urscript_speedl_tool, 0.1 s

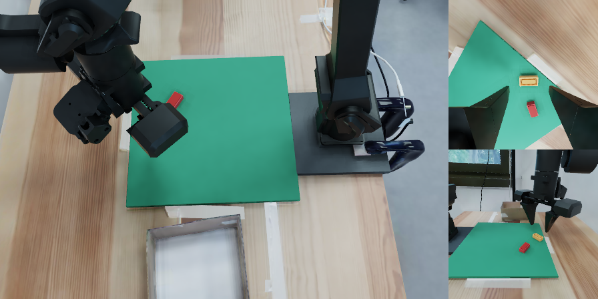R -128 525 279, 3 100 0, -68 2 74, 55. Camera 574, -1 92 40, 100 1 0

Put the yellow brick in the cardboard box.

speedl(in_tool([0.001, -0.005, -0.014, 0.00, 0.00, 0.00]), a=5)
rq_move(94)
